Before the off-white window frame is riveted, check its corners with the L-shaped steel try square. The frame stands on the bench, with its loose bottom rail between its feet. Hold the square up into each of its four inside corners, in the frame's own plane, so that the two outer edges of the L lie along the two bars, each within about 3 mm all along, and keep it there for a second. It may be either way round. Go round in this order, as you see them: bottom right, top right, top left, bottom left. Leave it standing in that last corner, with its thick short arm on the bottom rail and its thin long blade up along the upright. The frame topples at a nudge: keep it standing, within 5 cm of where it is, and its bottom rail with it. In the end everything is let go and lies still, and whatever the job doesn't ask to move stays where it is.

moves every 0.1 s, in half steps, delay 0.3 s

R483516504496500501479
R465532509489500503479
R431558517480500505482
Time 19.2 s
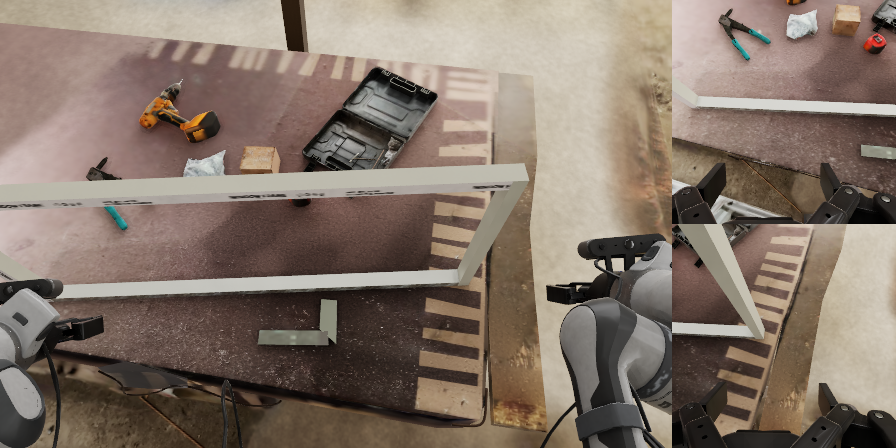C560 R604703332496590544600500509088e559641192 L374701314496588547600499509088e442641182

R405576525474500506491
R379596529467500506500
R364608529463500507500
R357614527464500505500
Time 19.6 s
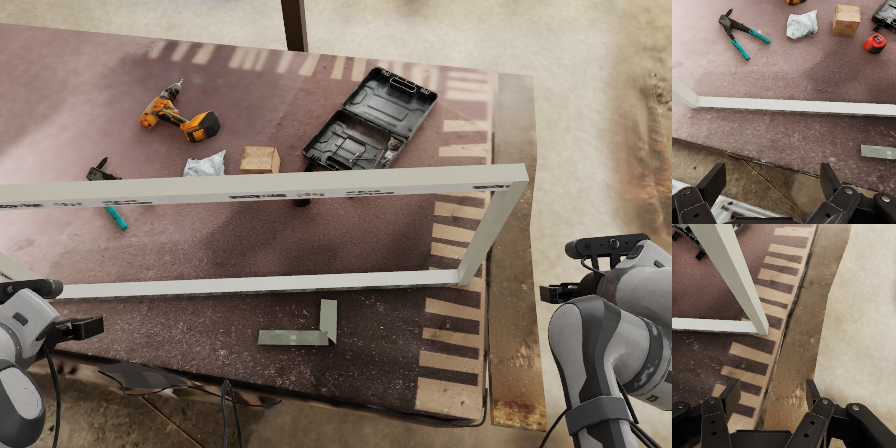C560 R599708333495592540600501509067e560639195 L374701314496588547600499509088e442641182

R355616525464502503500
R358614523469502500500
R358612523472504497500
R356612521476504496500
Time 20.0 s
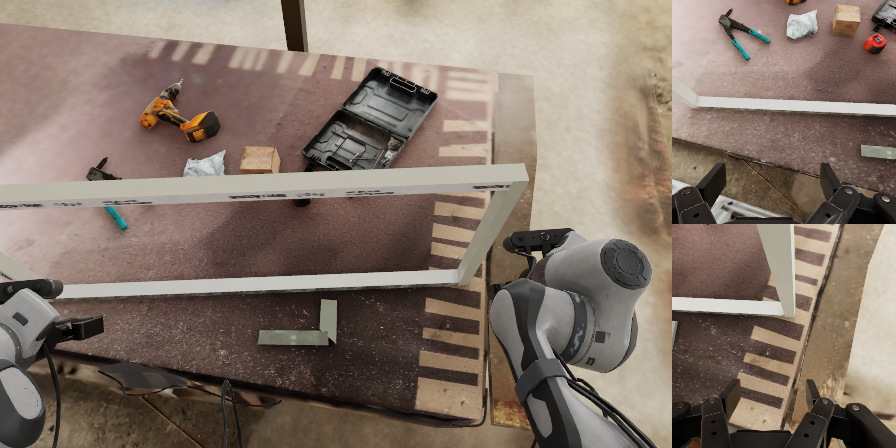C560 R578723335493597522599505510067e561633205 L374701314496588547600499509088e442641182

R355610518479504495500
R353608518481506493500
R353606518485506494500
R352600522487506495500
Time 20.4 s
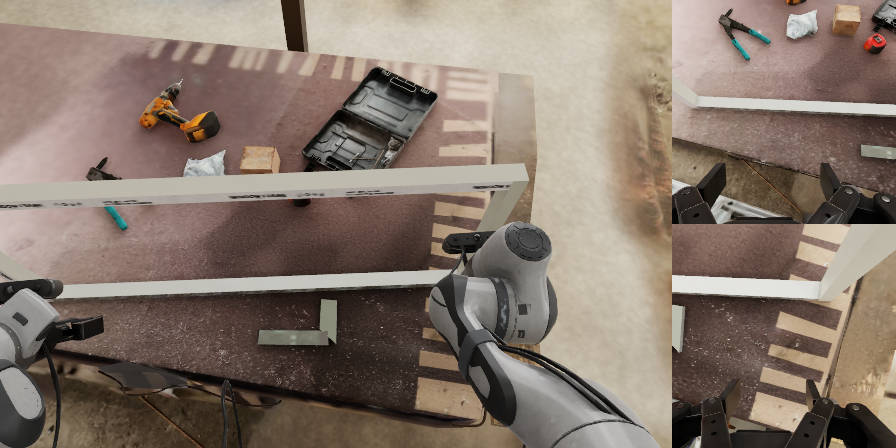C560 R556740337495600508599504509067e561627221 L374701314496588547600499509088e442641182

R349598523491508496500
R348598527493508496500
R347598527495508497500
R350596528497508497500
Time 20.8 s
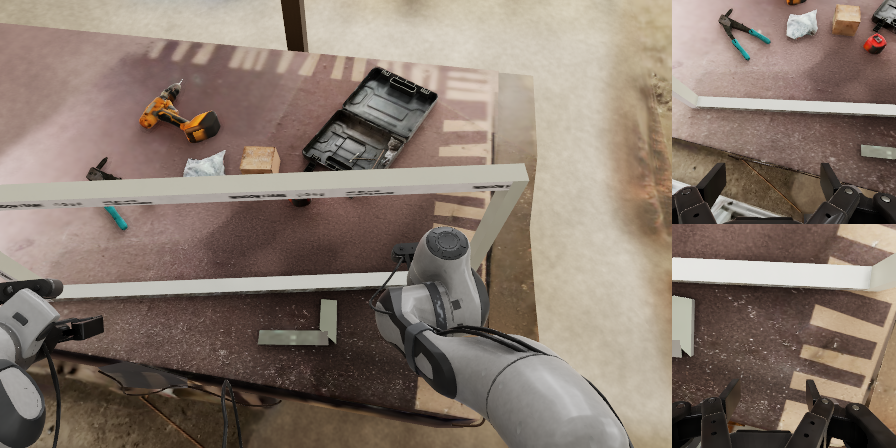C560 R535756337500600501600500508067e557625238 L374701314496588547600499509088e442641182

R356592529499508498500
R366586530500510500500
R377578528502510500500
R394568526502508500500
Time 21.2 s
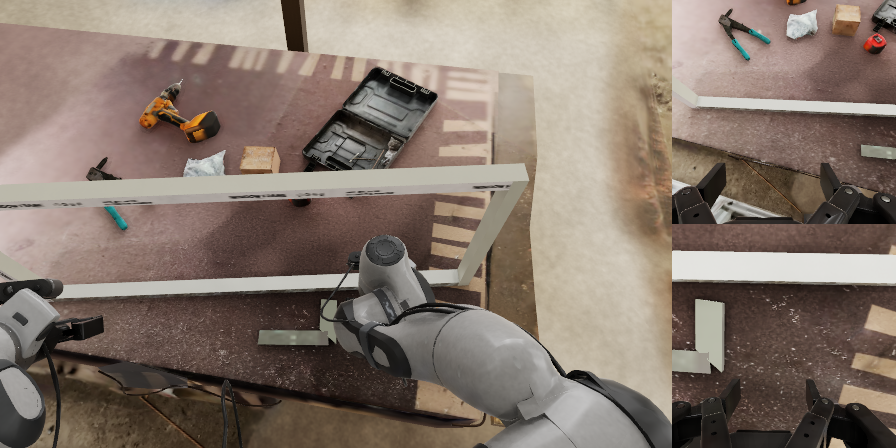C560 R513769338501600498600499505067e550627256 L374701314496588547600499509088e442641182

R407558524502508500500
R425544520502506500500
R439534519502506500500
R462522519
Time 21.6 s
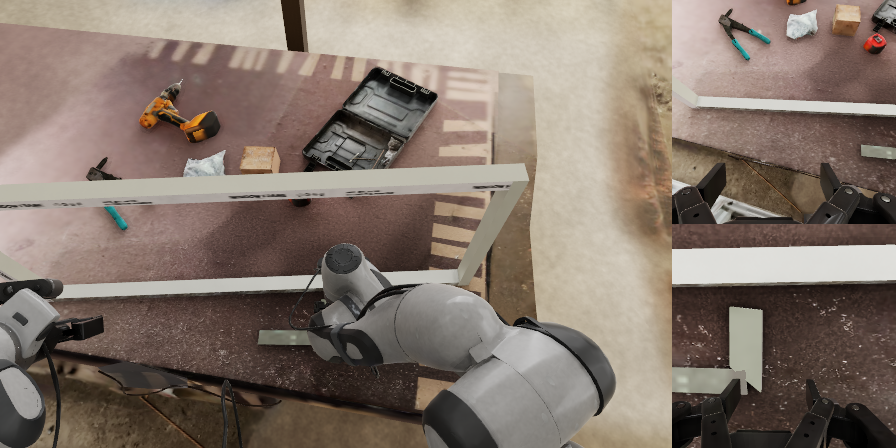C560 R495780339501600499600499502067e544632271 L374701314496588547600499509088e442641182

R479512517
R492504516
R497500514
R497500514
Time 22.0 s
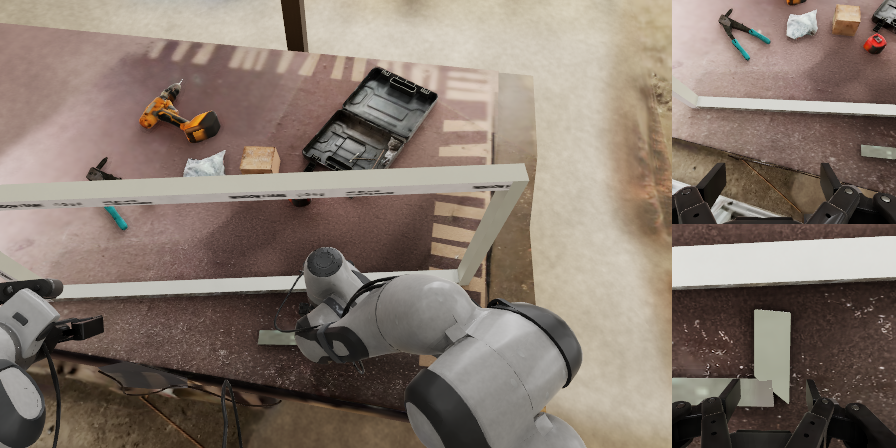C560 R487785340500600498600500500067e540636277 L374701314496588547600499509088e442641182

R499500512
R498500510
R499502506
hold
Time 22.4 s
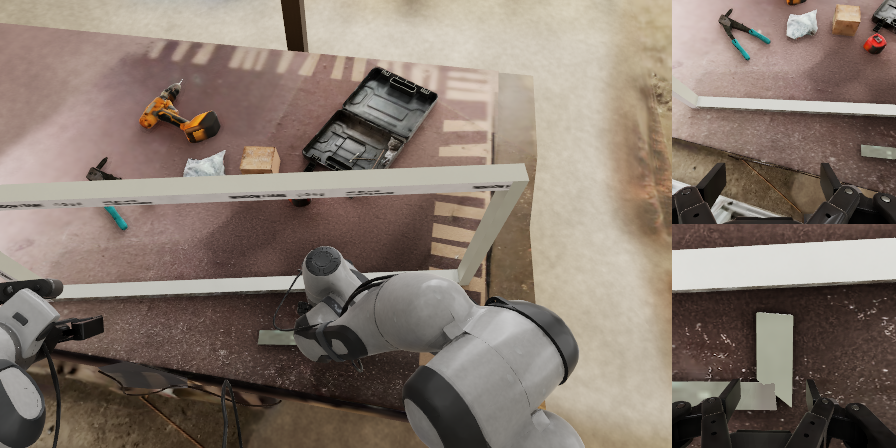C560 R486786341500600499600500499067e540637278 L374701314496588547600499509088e442641182

hold
hold
hold
hold
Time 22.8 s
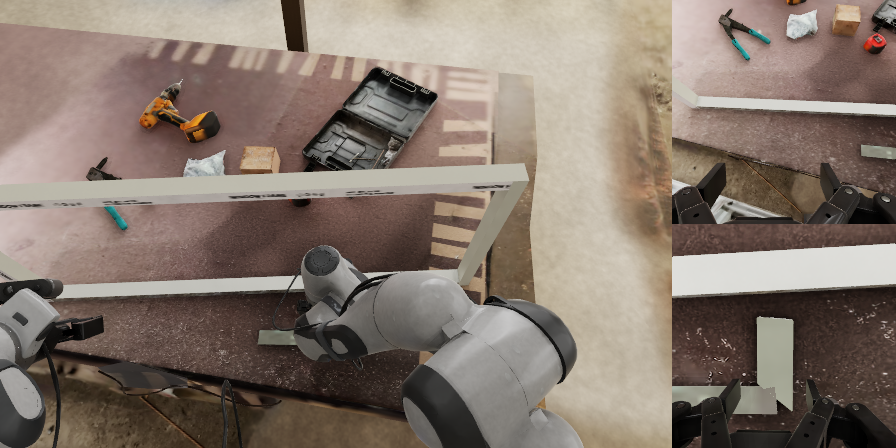C560 R486786342501600499600499499067e539637278 L374701314496588547600499509088e442641182

hold
R500510500
R500522500
R500536500
R498548500
R498550501
R498546501
R497536503
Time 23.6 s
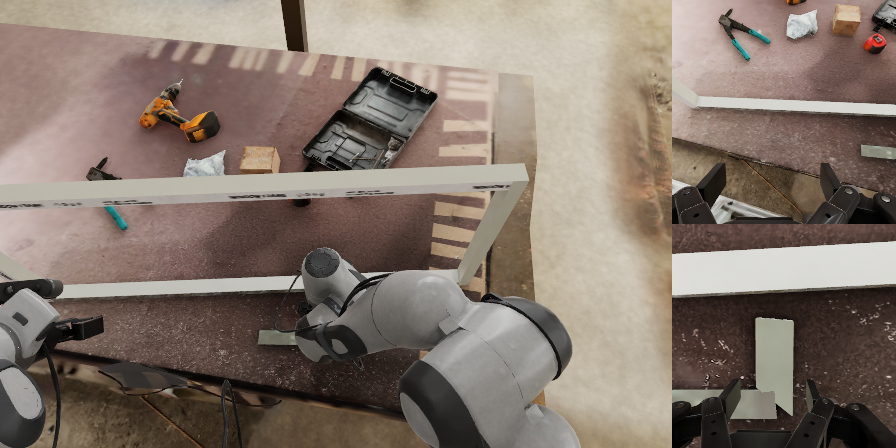C560 R486788342501600500600499499067e538638280 L374701314496588547600499509088e442641182

R497528503
R497518503
R497512503
R498506501
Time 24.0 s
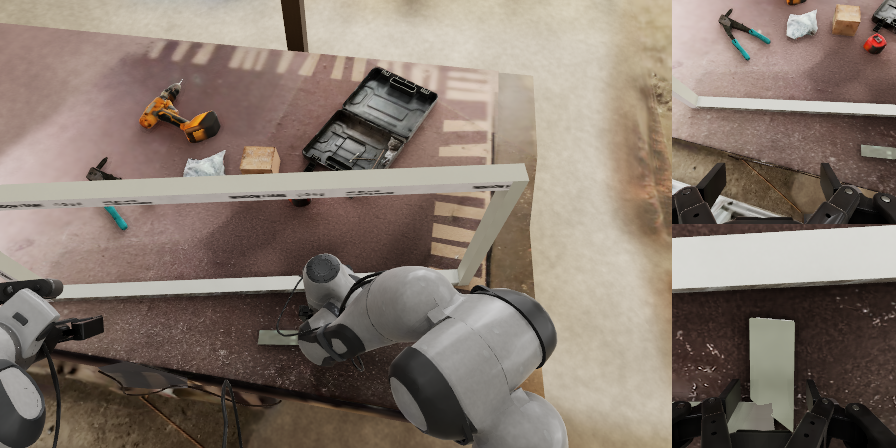C560 R486795342501600499600499499067e536641284 L374701314496588547600499509088e442641182

hold
hold
hold
hold
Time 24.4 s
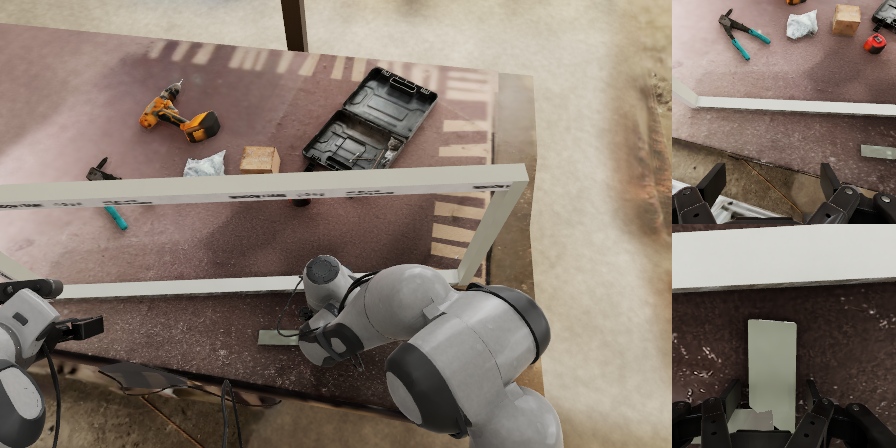C560 R486797342501600499600499499067e536643286 L374701314496588547600499509088e442641182

R500500500500500500460 L500500500500500500460
R500500500500500500460 L500500500500500500460
R500500500500500500460 L500500500500500500460
R500500500500500500460 L500500500500500500470
R500500500500500500460 L500500500500500500481
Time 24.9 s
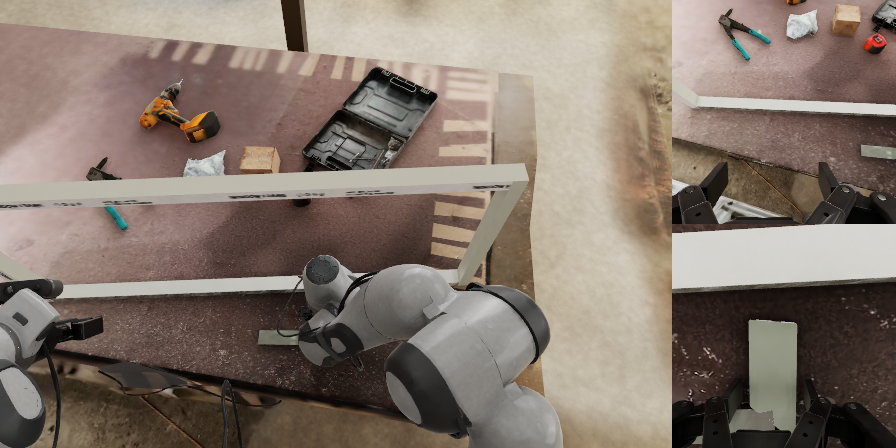C560 R486797342501600499600499499064e536643286 L374701314496588547600499509085e442641182

R500500500500500500460 L500500500500500500491
R500500500500500500460
hold
hold
